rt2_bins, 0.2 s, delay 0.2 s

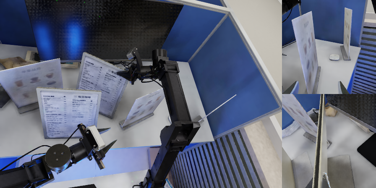R 455 -173 271, 26 85 -46, 83 -44 -34, 5. L 186 -113 257, 42 -91 -3, -91 -42 1, 45. Camera 10 -7 878, 46 -33 -82, -15 -94 30

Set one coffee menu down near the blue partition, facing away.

0 128 128 136 128 129 128 255 128 128 128 128 128 128 123
